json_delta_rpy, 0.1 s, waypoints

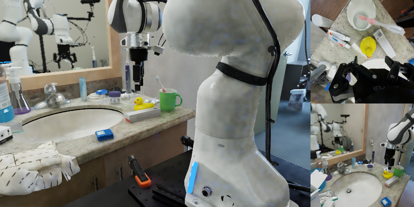R 497 -130 101, 0 0 -100, -75 67 0, 88. Camera -217 347 307, 75 -59 -30, -62 -79 0

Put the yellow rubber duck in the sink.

{"arm": {"position": {"x": 1.3, "y": -4.0, "z": -1.1}, "rotation": {"roll": -0.3, "pitch": 0.0, "yaw": 0.2}}}
